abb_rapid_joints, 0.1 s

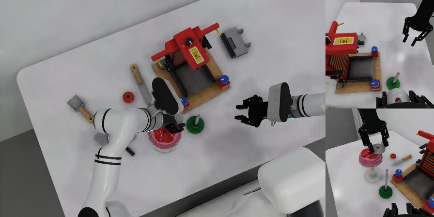R joints 33 65 -155 -126 21 32 45, 282 -71 162, 38 55 -75, 82 -57 0, 24. L joints -45 -83 -74 -82 -87 85 -129, 346 107 194, 0 -49 -87, -100 -3 1, 51. Camera 124 261 1420, 21 -10 -97, -44 -90 0
T_ROB_R: MoveAbsJ [32.5,64.8,-154.5,-126.0,20.6,31.8,45.3], vmax, fine, tool0;
T_ROB_R: g_MoveTo 24.4;
T_ROB_L: MoveAbsJ [-44.5,-83.1,-73.8,-81.7,-86.7,84.6,-129.2], vmax, fine, tool0;
T_ROB_L: g_MoveTo 50.8;

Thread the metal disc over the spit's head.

T_ROB_R: g_MoveTo 25.4;
T_ROB_L: MoveAbsJ [-44.2,-86.6,-71.3,-86.4,-83.5,82.1,-133.5], vmax, fine, tool0;
T_ROB_L: g_MoveTo 41.1;
